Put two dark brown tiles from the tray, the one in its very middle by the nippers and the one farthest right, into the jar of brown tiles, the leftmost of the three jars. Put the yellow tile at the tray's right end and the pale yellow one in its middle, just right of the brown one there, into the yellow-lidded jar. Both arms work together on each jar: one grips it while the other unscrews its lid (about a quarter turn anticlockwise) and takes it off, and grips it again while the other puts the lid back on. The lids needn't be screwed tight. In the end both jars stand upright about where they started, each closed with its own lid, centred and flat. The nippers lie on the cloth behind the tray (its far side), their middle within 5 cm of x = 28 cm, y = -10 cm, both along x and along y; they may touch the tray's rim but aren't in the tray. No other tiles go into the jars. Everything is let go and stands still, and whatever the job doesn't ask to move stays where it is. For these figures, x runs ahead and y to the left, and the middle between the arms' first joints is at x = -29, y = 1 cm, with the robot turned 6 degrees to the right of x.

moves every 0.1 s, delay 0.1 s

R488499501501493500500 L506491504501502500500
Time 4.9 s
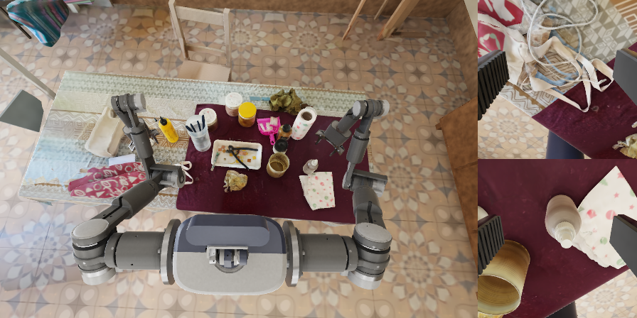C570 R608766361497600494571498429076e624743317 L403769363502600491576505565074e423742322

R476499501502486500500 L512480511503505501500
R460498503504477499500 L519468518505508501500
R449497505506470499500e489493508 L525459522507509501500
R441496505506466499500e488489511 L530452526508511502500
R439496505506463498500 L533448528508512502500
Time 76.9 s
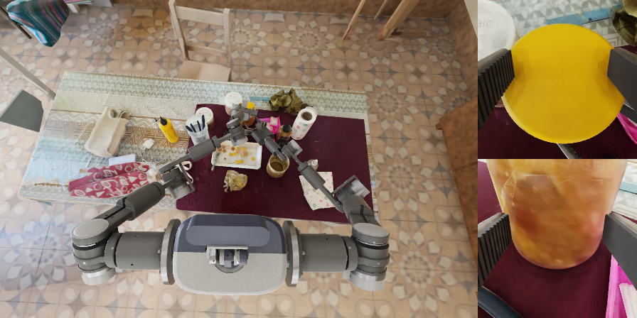C570 R522802420459544580589499546067e618759298 L520784430519572567596500473068e437734326

L500489498499495500500
L499485493497495499500e502486509
L501482500
L501494501
L500501500
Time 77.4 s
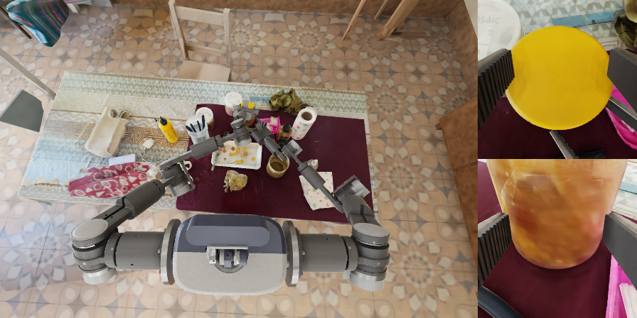C570 R522802420459544580589499546067e618759298 L520781428515573566598499479068e438730328

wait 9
L502501504500516500500
L505502509500533500500
L495501509500535500500
L493499505501534500500e462491513
L493500504501534500500e475483513
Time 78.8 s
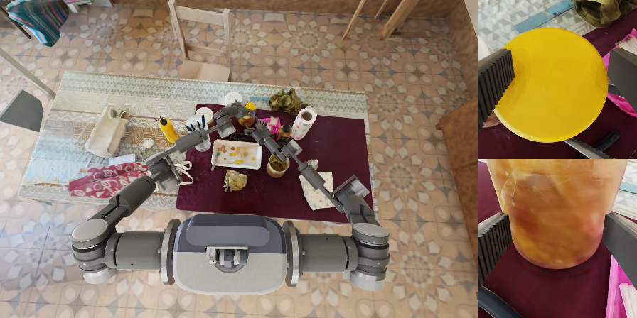C570 R522802420459544580589499546067e618759298 L523782428544574551576500435068e424729333

L496503502499534500500
L495503505500517500500
L498501506500503499500
L501504500
L501503500
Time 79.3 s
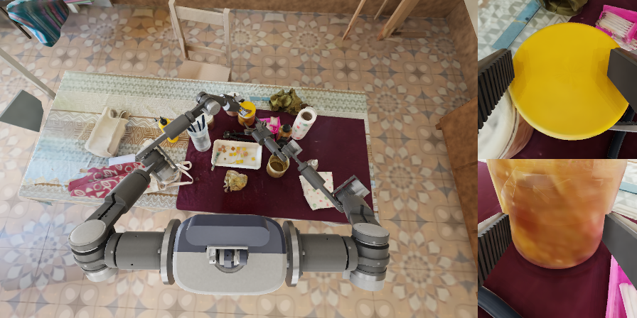C570 R522802420459544580589499546067e618759298 L521784430559574533548500413068e419721338

L500503500
L500502499
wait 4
L500502500
L500502499
L499502500500494500500
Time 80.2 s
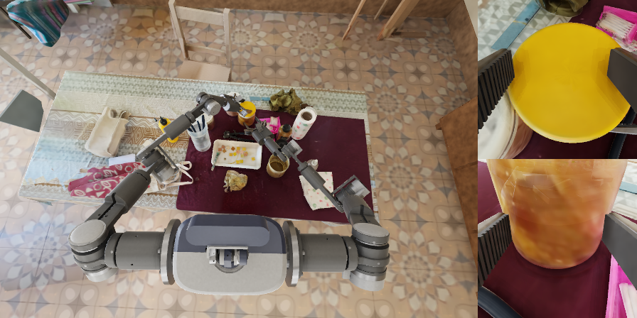C570 R522802420459544580589499546067e618759298 L521784430560573533548500413068e419722338

L499502501500488500500
L501502498500486500500
L500502498500484500500
L500502498500484500500
L501502498500484500500
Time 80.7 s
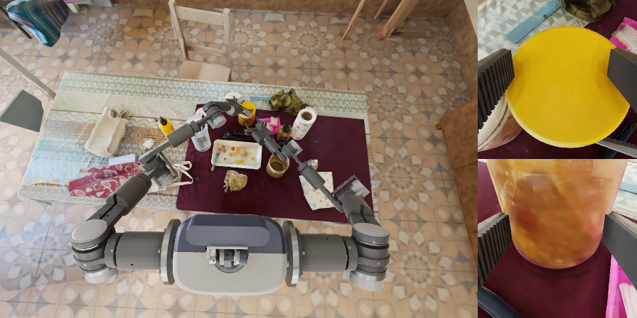C570 R522802420459544580589499546067e618759298 L521784431550573547569499428068e420728334

L501502498500483500500e522517485
L502502497500483500500e525515485
L504503495499483499500
L503502497500484500500
L503502497500483500500
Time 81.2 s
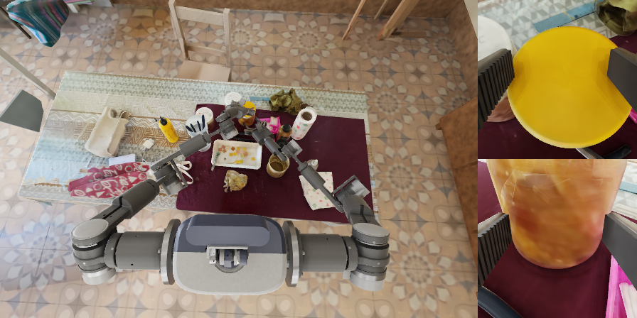C570 R522802420459544580589499546067e618759298 L519784432531573562590500455068e430734328

L503502497499483500500
L503501497499488500500
L502500498500491500500
L500488499500495500500
L501474500
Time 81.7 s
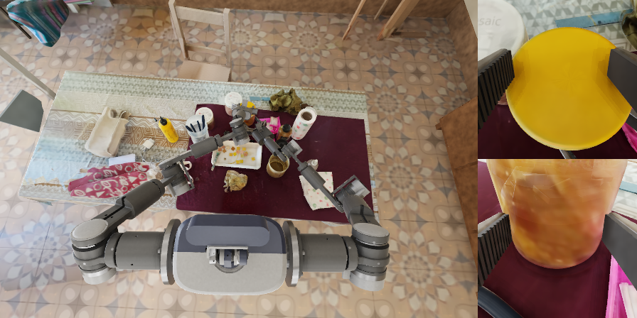C570 R522802420459544580589499546067e618759298 L518784431514573567598500479068e439729328

L501482501
L501493501
L500500500
hold
hold
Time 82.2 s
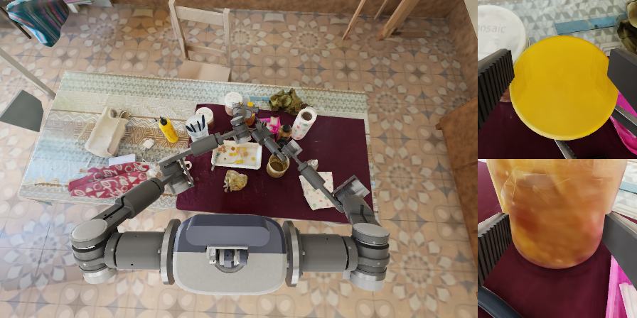C570 R522802420459544580589499546067e618759298 L519780431514573566598500479068e439727330

hold
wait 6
L499499498502505504463
L499498496504510508463
L498497494506516512475
L496496493508521516494e483518495
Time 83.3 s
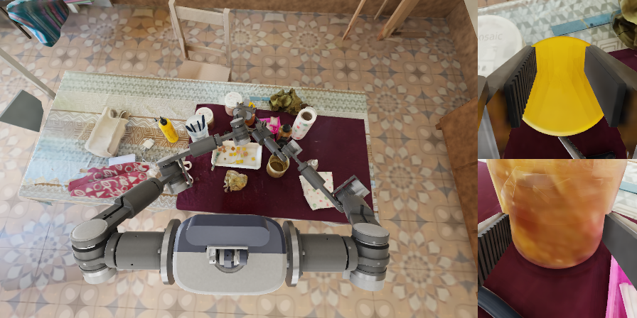C570 R522802420459544580589499546067e618759298 L520778429516572568594509468032e436728330

L495496492509524518505e481522492
L497499488509525518500
L494498489510526519500
L493499491510526520500e473511499
L491501491512524521500e478516493
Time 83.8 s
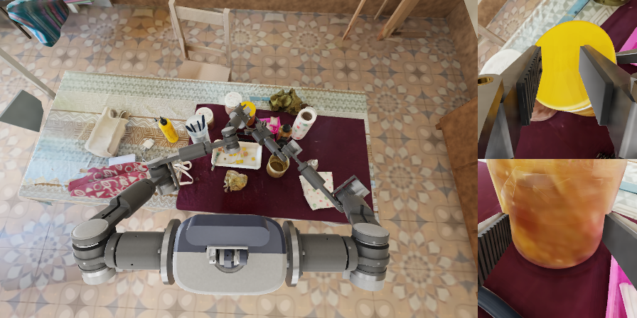C570 R522802420459544580589499546067e618759298 L518776424525566571559548435029e424735329

L494503487513522520500
L493508485515522521500
L491509486517521521500e483533475
L492514485515518519500e485532473
L494516485513516517500
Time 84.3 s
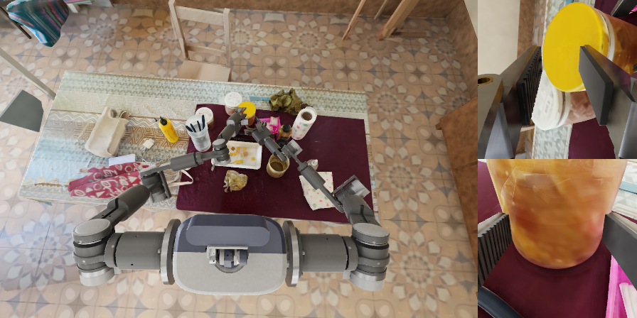C570 R522802420459544580589499546067e618759298 L515777418533555577503581441029e413746323

L494514490510512513500
L495512494506508509500e492515484
L497517497502504505500e502517481
L499521498
L501514499
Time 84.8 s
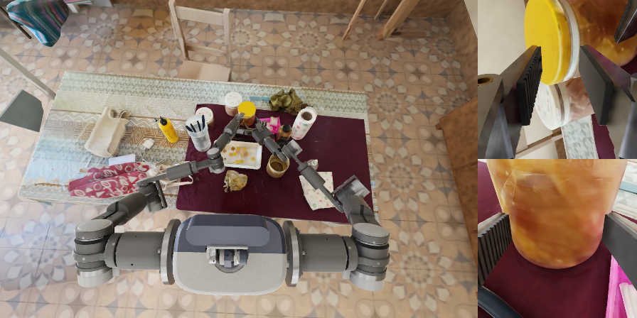C570 R522802420459544580589499546067e618759298 L512784415536550578478586455029e409755314

L501506501e511512484
L502499504e516513482
L504498504
L503498503
Le504503495
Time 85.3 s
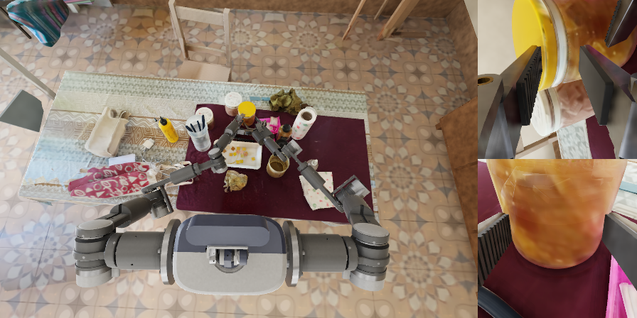C570 R522802420459544580589499546067e618759298 L513787415536551578478586454029e413759309

Le503504495
hold
hold
hold
L503499502501500499500
L506499505
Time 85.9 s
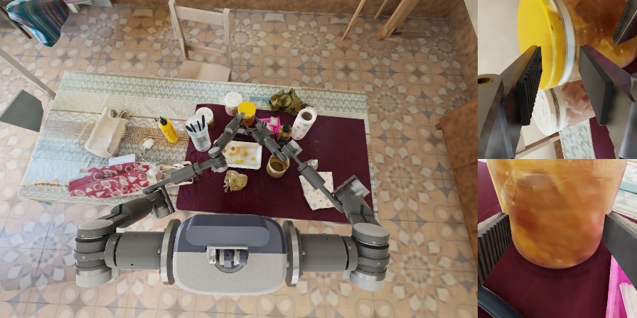C570 R522802420459544580589499546067e618759298 L513785417536550579479586454029e414759308

L504498505
L502495504e512503493
L502494504e512504491
L503496503
L502494502
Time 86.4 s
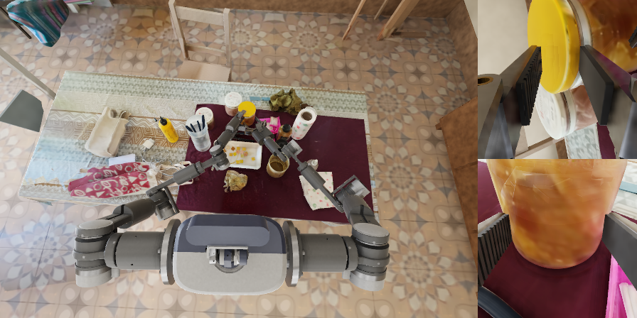C570 R522802420459544580589499546067e618759298 L514784419536550579479587455029e418759307

L501493501
L501493501
L501492501
L500495501
L500498501e503502497
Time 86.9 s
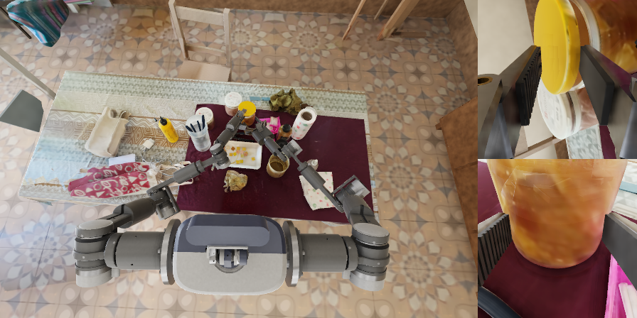C570 R522802421459544580589499546067e618759298 L515782419536550579480586454030e419759307

Le503502496
hold
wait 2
L500499501
L501497501
L501495502
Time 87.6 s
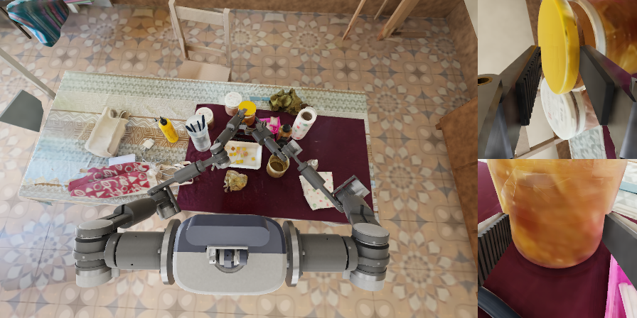C570 R522802421459544580589499546067e618759298 L516780419536550579479587455030e420759307

L502494503
L502498504
L502501504
L501504505
L502504507
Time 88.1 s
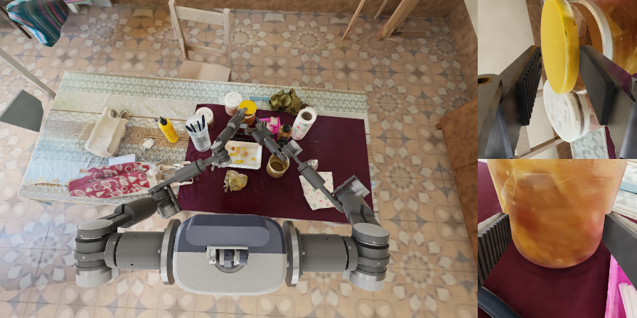C570 R522802421459544580589499546067e618759298 L516780421536550578479587455030e421758308

L502505507
L503505506
L502504504
L501504502
L500502501
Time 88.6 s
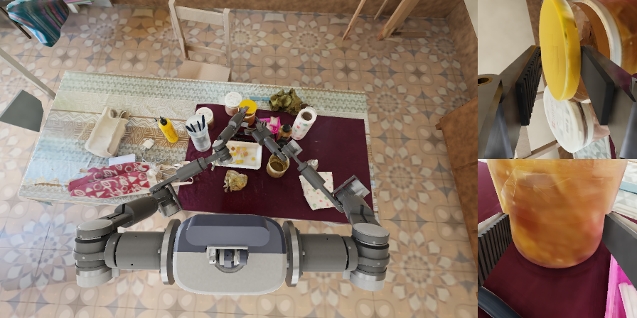C570 R522802421459544580589499546067e618759298 L518782424537550579479587455030e422757309

hold
hold
hold
L500499500499500500478
L500498500499500500478
L501494501500500500487
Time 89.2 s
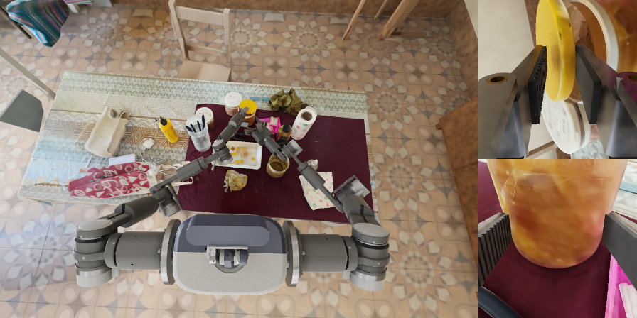C570 R522802421459544580589499546067e618759298 L518782424537550578479586454016e422757309

L501493501
L502490505502500499500
L503488508505500498500
L499489499508500497500
L495490490511500495500
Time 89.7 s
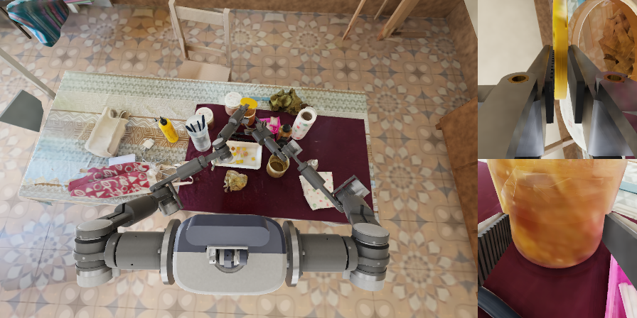C570 R522802421459544580589499546067e618759298 L519775426538544581481590460009e422756309

L495495488510501495500
L494501489507500497500
L496502494503499499500
L499504498
hold
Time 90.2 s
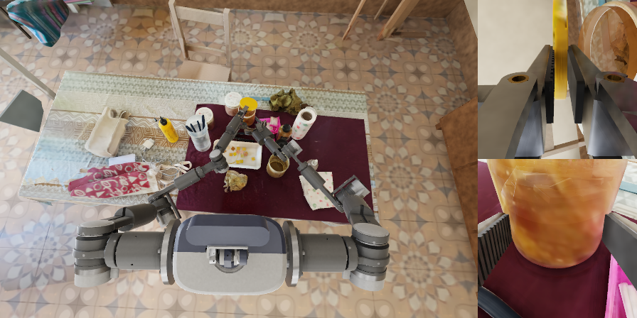C570 R522802421459544580589499546067e618759297 L518773422540531586487595472009e419764300

hold
hold
R504492492500500500514 L497490500
R509485484500500500508 L495481500
R505484468493504499506 L484477504495498501500
R502488454486508496500 L472478507489496503500
